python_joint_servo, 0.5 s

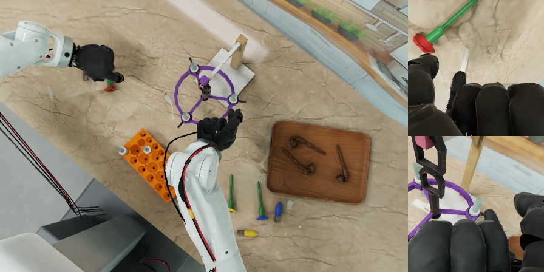R joints -49 -61 35 -104 116 -24 -82, 540 -80 216, 100 2 -5, 6 -22 97, 30, tips -30 -114 188, -12 -157 200, -24 -119 109, -11 -114 98, 0 -120 88. L joints 33 -24 1 -79 60 -31 25, 429 273 71, -10 -11 -99, 74 -67 1, 26, tips -42 134 200, -32 162 194, -32 128 106, -16 126 95, -5 130 83. Camera 352 -123 1292, 9 6 -99, 61 -79 0
right.servo_j([-0.860, -1.069, 0.608, -1.812, 2.017, -0.417, -1.423])
right.gripper.move(0.030)
right.move_thumb(-0.030, -0.114, 0.188)
right.move_index(-0.012, -0.157, 0.200)
right.move_middle(-0.024, -0.119, 0.109)
right.move_ring(-0.011, -0.114, 0.098)
right.move_little(0.000, -0.120, 0.088)
left.servo_j([0.575, -0.414, 0.020, -1.378, 1.040, -0.540, 0.439])
left.gripper.move(0.026)
left.move_thumb(-0.042, 0.134, 0.200)
left.move_index(-0.032, 0.162, 0.194)
left.move_middle(-0.032, 0.128, 0.106)
left.move_ring(-0.016, 0.126, 0.095)
left.move_little(-0.005, 0.130, 0.083)

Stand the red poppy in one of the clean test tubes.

right.servo_j([-0.810, -1.041, 0.552, -1.812, 2.071, -0.455, -1.401])
right.gripper.move(0.032)
left.servo_j([0.589, -0.435, 0.037, -1.341, 1.101, -0.530, 0.494])
left.gripper.move(0.028)
left.move_thumb(-0.041, 0.134, 0.200)
